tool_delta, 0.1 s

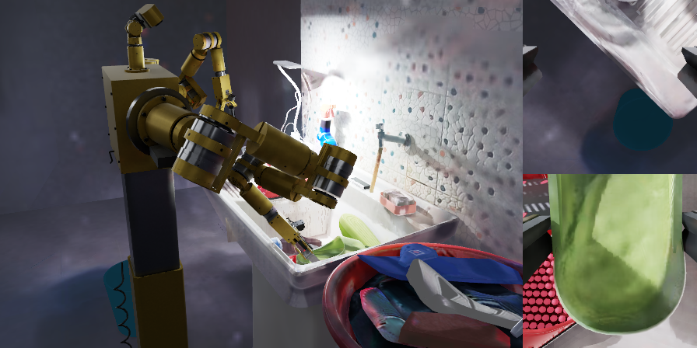R 169 746 1276, 64 76 15, 22 0 -97, 78. L -144 514 2004, 14 99 -5, -39 1 -92, 88. Camera 881, 0 34 94, 100 0 0

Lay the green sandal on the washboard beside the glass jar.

R533498464501501500459 L502501499500501500502
